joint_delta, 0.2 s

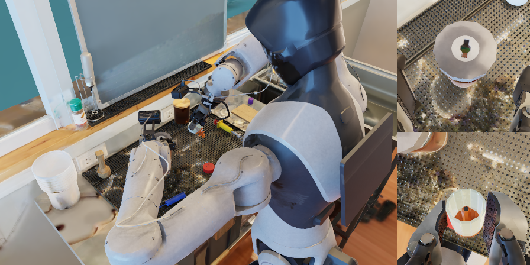R joints 58 -77 -32 -113 81 41 18, 373 37 167, 37 27 -89, 37 -92 -12, 36. L joints 5 -1 -1 -134 6 2 -19, 401 172 155, 63 -60 -49, -68 -74 4, 97. Camera -282 681 903, 54 -55 -64, -71 -70 0

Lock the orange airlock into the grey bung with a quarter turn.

R508488514458501479347464 L566533567543614411727501
